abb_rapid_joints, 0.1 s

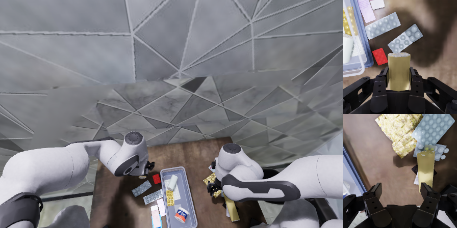R joints 3 -24 -30 -168 -4 134 -5, 201 -197 121, -28 -1 -96, -3 -100 2, 70. L joints -12 -17 42 -159 20 145 94, 330 195 142, 0 0 -100, 4 100 0, 34. Camera -42 72 1067, 63 -4 -77, -4 -100 1
T_ROB_R: MoveAbsJ [3.1,-23.7,-29.8,-168.2,-3.6,133.6,-4.5], vmax, fine, tool0;
T_ROB_R: g_MoveTo 70.0;
T_ROB_L: MoveAbsJ [-11.8,-17.1,42.4,-159.1,20.0,144.7,93.9], vmax, fine, tool0;
T_ROB_L: g_MoveTo 33.7;

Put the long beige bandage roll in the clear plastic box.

T_ROB_R: MoveAbsJ [0.9,-24.0,-35.1,-166.5,-6.3,126.7,-15.7], vmax, fine, tool0;
T_ROB_R: g_MoveTo 69.9;
T_ROB_L: MoveAbsJ [-11.8,-16.7,42.4,-159.0,20.0,144.7,93.9], vmax, fine, tool0;
T_ROB_L: g_MoveTo 0.1;
